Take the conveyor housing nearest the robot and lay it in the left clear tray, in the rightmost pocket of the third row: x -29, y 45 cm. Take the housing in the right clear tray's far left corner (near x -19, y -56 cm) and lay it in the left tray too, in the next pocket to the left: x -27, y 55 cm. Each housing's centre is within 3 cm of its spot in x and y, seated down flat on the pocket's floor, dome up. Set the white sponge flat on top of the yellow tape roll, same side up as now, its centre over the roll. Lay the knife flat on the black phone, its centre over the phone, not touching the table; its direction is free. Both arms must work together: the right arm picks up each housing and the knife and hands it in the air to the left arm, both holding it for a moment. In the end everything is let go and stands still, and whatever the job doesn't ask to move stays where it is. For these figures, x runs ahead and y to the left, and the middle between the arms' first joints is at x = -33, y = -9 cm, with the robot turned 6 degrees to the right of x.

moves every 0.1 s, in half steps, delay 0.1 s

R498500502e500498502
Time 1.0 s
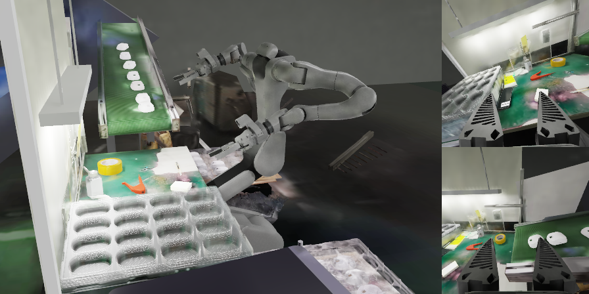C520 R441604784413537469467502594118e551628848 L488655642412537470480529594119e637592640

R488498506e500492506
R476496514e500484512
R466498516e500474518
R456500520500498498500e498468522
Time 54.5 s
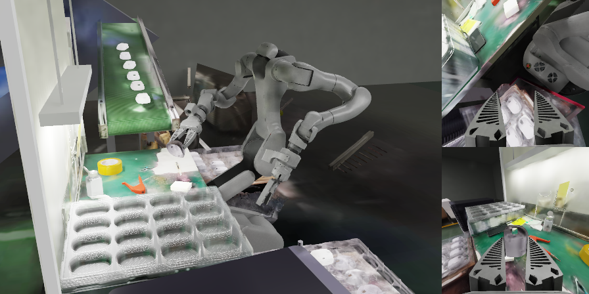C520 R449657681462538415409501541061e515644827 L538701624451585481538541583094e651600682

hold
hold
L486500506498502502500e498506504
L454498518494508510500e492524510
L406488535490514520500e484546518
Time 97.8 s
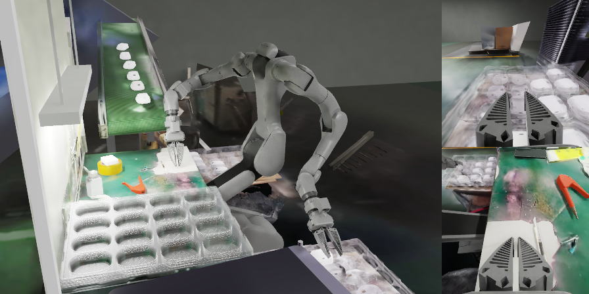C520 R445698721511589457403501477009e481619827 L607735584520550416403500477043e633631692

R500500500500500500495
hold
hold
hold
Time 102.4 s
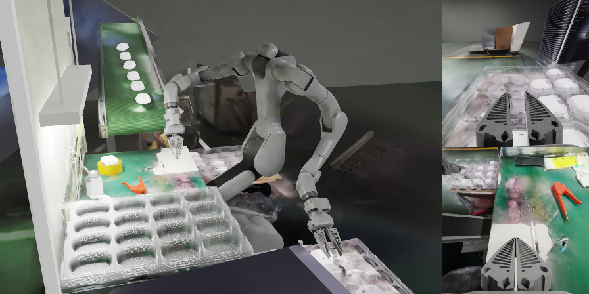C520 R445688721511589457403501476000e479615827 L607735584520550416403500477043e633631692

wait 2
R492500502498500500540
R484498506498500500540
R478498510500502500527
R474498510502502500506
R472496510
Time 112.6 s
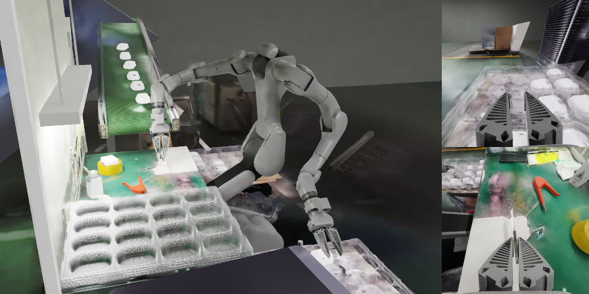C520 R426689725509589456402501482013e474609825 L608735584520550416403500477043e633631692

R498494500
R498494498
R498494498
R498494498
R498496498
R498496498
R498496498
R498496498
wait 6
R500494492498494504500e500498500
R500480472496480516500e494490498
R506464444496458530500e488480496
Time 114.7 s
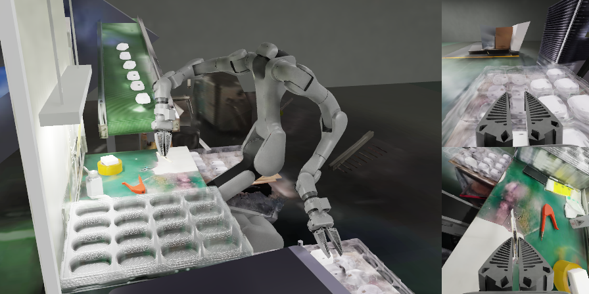C520 R431679710502589454423473443013e470604824 L608735584520550416403500477043e633631692

R560462452498444530500e486470494
R540476472498464520500e492480498
R518490490500484508500e498490500
R506500498
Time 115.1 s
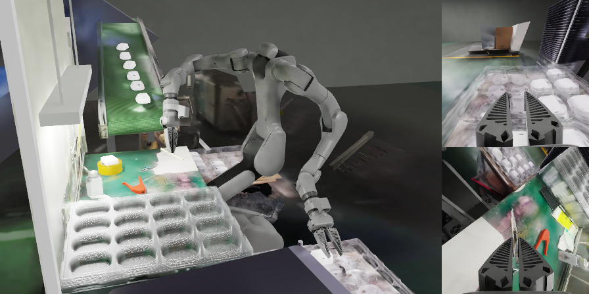C520 R440672702501588453451460423013e468598823 L608735584520550416403500477043e633631692

R504504502
R504506502
R504506502
R504506502
R504506502
R504506502
R502504502
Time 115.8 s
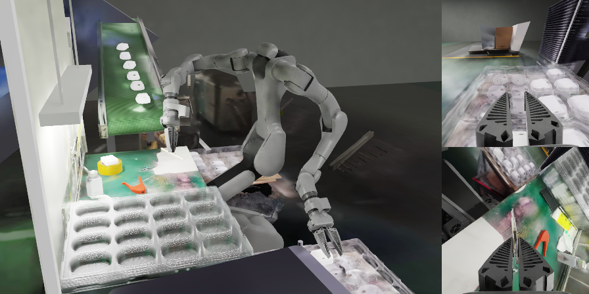C520 R441672701501589453452460422013e468598823 L608735584520550416403500477043e633631692

hold
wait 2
L474492496500506502500e504496496
L406470491496522510500e510490486
L318442501494542518500e520480474
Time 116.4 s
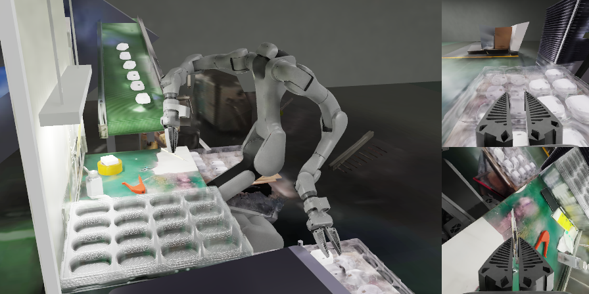C520 R441672701501589454453460422013e468598823 L600734583514550415402497482043e634630690

L254410526494556526500e528470464
L221386568498564530500e532462458
L225374618502568532500e532456454
L253370654506564534500e530456454
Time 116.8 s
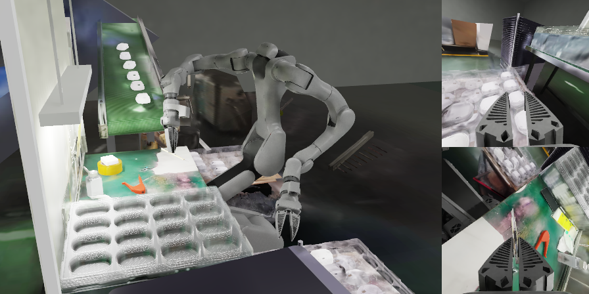C520 R441672702501589454453460422013e468598823 L545713597466546418406475525043e639624684

L303376663508556530500e524460460
L363396639508542524500e518468468
L423434593506526514500e510478480
L470472540502512504500e504490490
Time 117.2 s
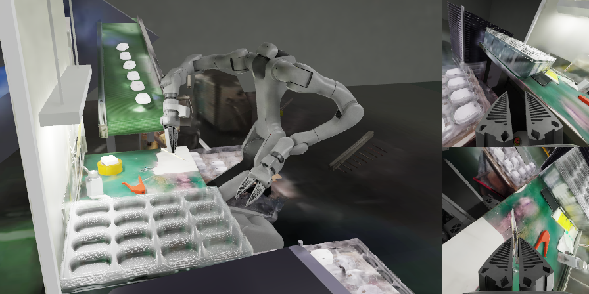C520 R441672702501589454452460422013e468598823 L514693624436542435423458549043e643618678

L492494510
hold
hold
hold
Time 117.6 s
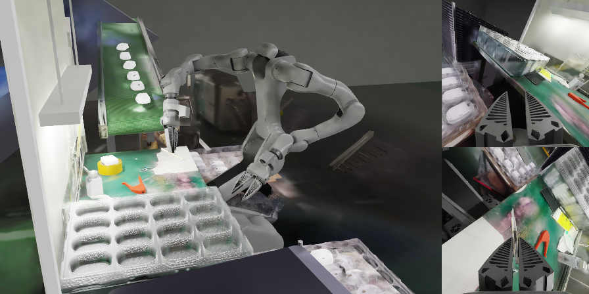C520 R441672702501589454452460422013e468598823 L513692625435542436424458550043e642618675

L468486514494510502500e496506492
L392448555482538508500e482522466
L307404619464572514500e463538430
L273378684448598516500e441548398
L294388728434610513500e421544379
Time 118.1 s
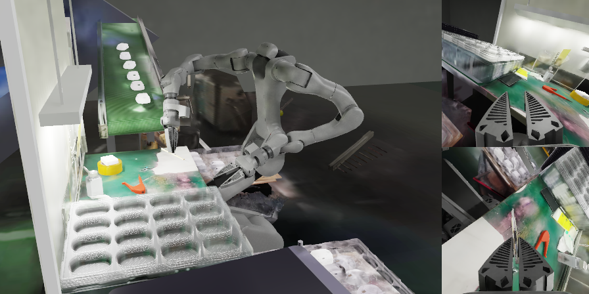C520 R441672702501589454452460422013e468598823 L487679642414527457450467580043e638622667

L346424739424610507500e407532371
L404474707418598499500e401516377
L449512648420578495500e409500393
L473528582436554494500e425490417
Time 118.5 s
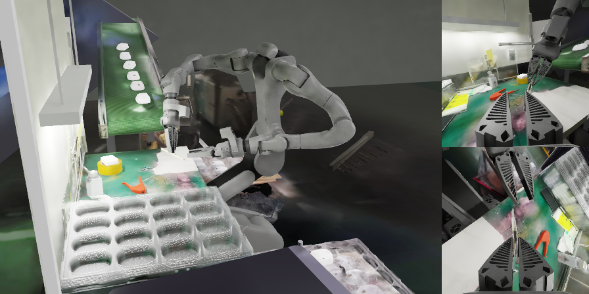C520 R441672702501589454452460422012e468598823 L460668686403519516519517597043e622627645

L486522534460532496500e450490450
L492508510482512500500e478494478
hold
hold
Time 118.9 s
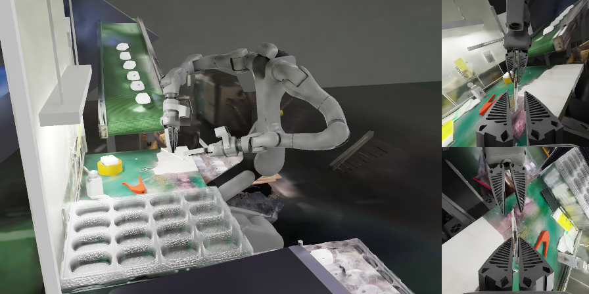C520 R441672702501589454452460422012e468598823 L457671694408527529538539584043e613626635

hold
hold
L498502500
L494502502
L488504504500502498500
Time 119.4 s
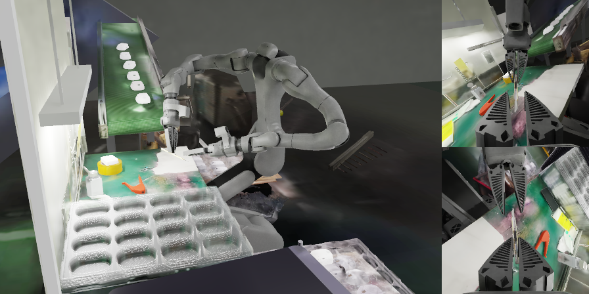C520 R441672702501589454452460422012e468598823 L457671694408527529538539584043e612626635

L482506504
L486504502
L488502502
L488504504
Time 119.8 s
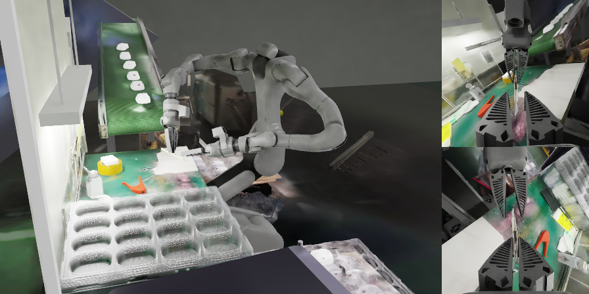C520 R441672702501589454453460422012e468598823 L454672695409527530539539583043e609628635

L486506504500502500500
L488504502
L490502502
L490502504
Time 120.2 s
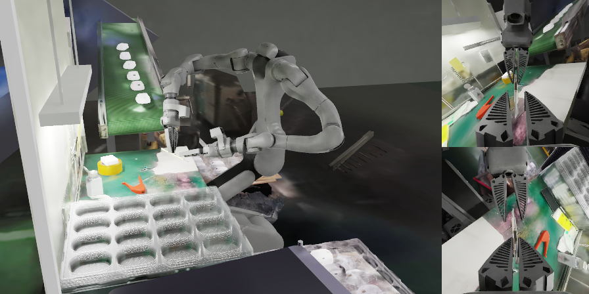C520 R441672702501589454453460422012e468598823 L452673696409528530540539583043e608630635

L490504504
L490504502
L490504502500502500500
L490502502
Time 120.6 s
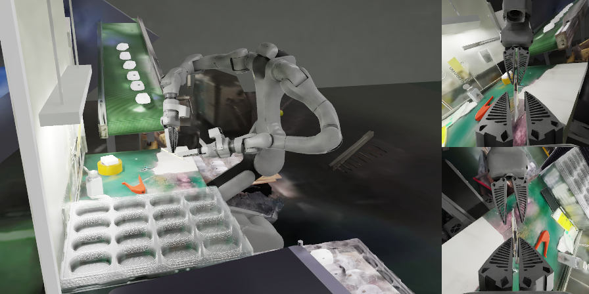C520 R441672702501589454453460422012e468598823 L450674696409528531540539583043e606631635

L490502504
L492502504
L490504502
L492504502498502498500
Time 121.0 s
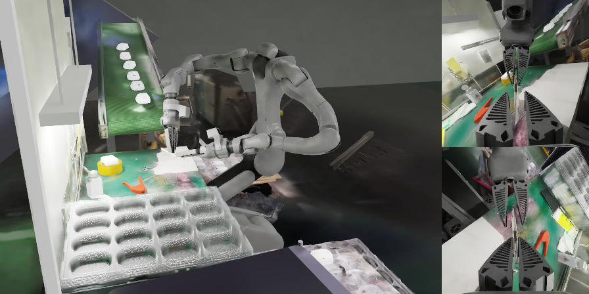C520 R441672702501589454453460422012e468598823 L449674697409527531540539583043e604632635

L492502502
L492500504
L496500504
hold
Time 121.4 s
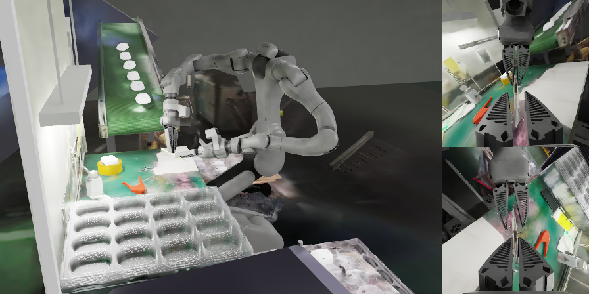C520 R441672702501589454453460422012e468598823 L447675697410528532541540582043e602633635

hold
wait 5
L500498502500500502495
L500498502500500502495
L500500502502500500492
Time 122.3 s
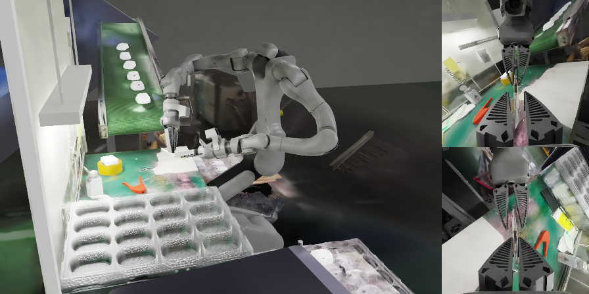C520 R441672702501589454453460422012e468598823 L447675697409528532541540582039e602633635

L500500500500500500492
L500500500500500500492
L500500500500500500492
L500500500500500500492
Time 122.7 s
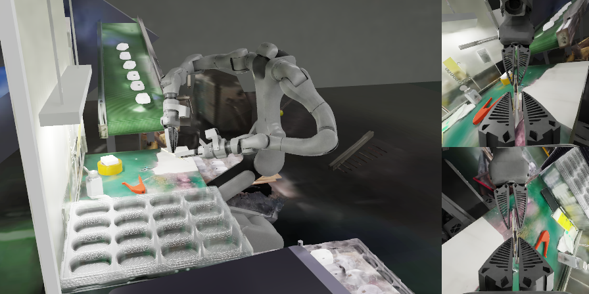C520 R441672702501589454453460422012e468598823 L447675697409528532541540582026e602633635

L500500502500500500492
L500500502500500500492
L500500500500500500492
L500500500500500500494
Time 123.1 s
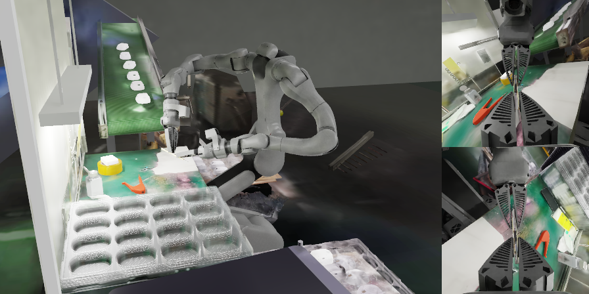C520 R441672702501589454453460422012e468598823 L447675697409528532541540582013e602634635

L502500500500500500495
L502500500500500500495
L500500500502500500495
L500500500502500500506
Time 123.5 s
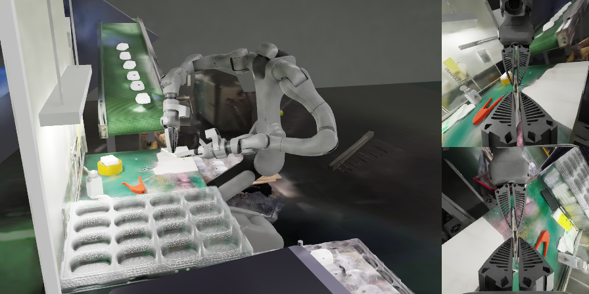C520 R441672702501589454453460422012e468598823 L447675697409528532541540582012e602634635

hold
hold
hold
R500500500500500500531
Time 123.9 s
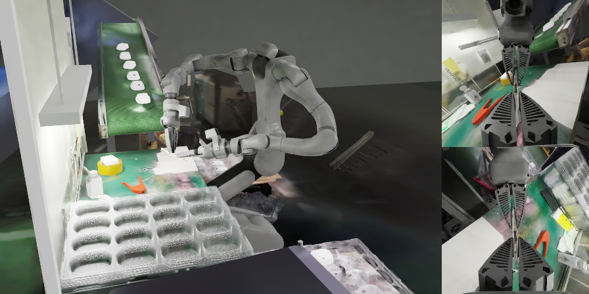C520 R441672702501589454453460422012e468598823 L447675697409528532541540582013e602634635

R500500500500500500531
R500500500500500500519
hold
hold
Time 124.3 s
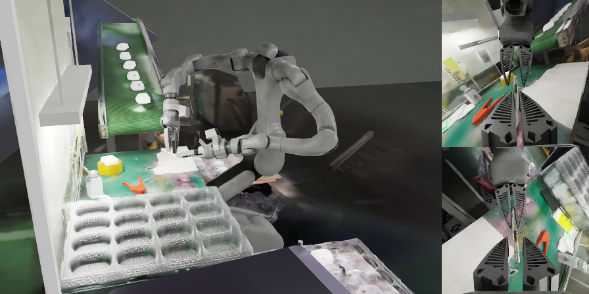C520 R441672702501589454453460422041e468598823 L447675697409528532541539582013e602633635

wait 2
R500496502
R500492504
R500482508
R502474510
R500468512
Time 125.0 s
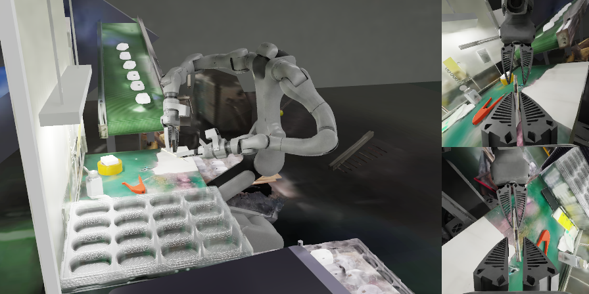C520 R441671703501589454452460422041e468597824 L447675697409528532541539582013e602633635

R498466512
R498474508
R498476506
R500472510
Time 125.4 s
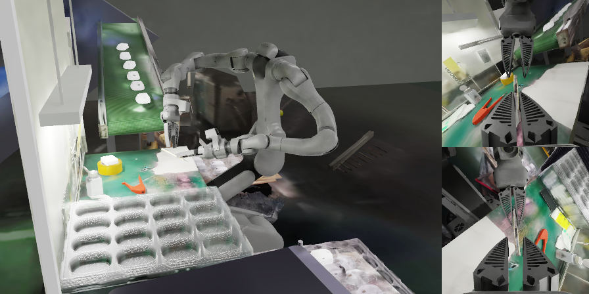C520 R441666706501589454452460422041e469595826 L447675697409528532541539582013e602633635

R500474508
R498480504
R500488500e500484504
R500490498e500486504
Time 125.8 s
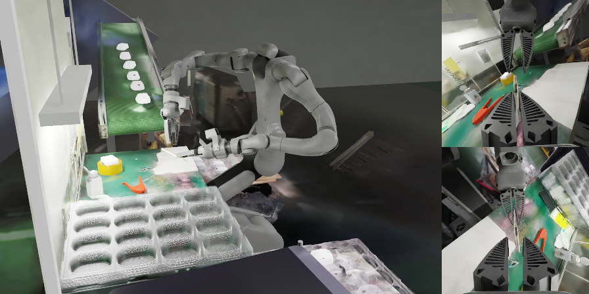C520 R441663707501589454452460422041e470594827 L447675697409528532541539582013e602633635

R498490496
R500494496
R502496498
R502496498
R502496496
R502496496
R500496496
R500496496
R502496496
R502496498
R500496498
R500496496 L490494480500494500500e500504504
R502496496 L463482426506476500500e498514514
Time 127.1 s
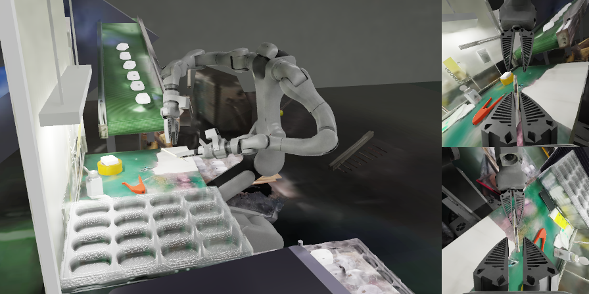C520 R441663707501589454452460422041e470593827 L447675697409528531541539582013e602634636

R502496498 L439470356514452500500e496530530
R500496498 L434464295520434500500e492542544
R500496496 L456474260526424498500e488550558
R500496496 L492496252530420492500e483554568
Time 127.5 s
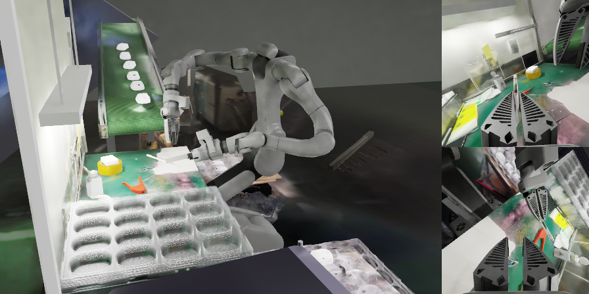C520 R441663707501589454452460422041e470593827 L436669656404527493501527596013e601641644

R500496498 L532524270534420488500e475554574
R500496498 L561546312536428484500e471550576
R500496496 L577562361536440482500e471542574
R500496496 L577562411532454484500e474534564
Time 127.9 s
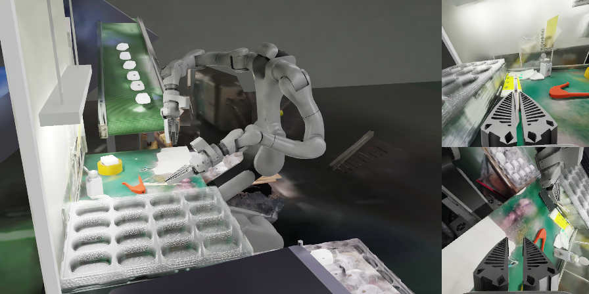C520 R441663707501589454453460422041e470593827 L447678615422543455453507588013e598650657

R500496498 L564552448524468488500e478524552
R500496498 L538534478514482492500e484514534
R500496498 L514514496506492496500e490506514
R500496498
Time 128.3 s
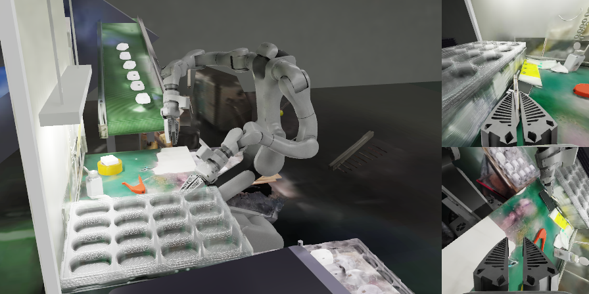C520 R441663707501589454453460422041e470592827 L456685608432553449440500580013e595653664

R500496498
R500496498
hold
hold
